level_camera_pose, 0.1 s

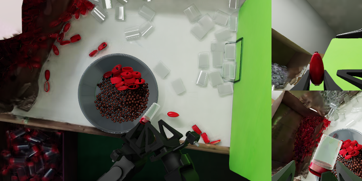R 54 999 -41, -44 29 85, 66 74 9, 56. L 27 1048 -36, 23 -63 74, 67 -45 -59, 18. Camera 1298, 0 100 6, 100 0 0
R513750240456529585566574509056 L507762241523437574567455441018

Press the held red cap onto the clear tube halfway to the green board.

R517753239457521588570569518056 L506763243537440571566463434003
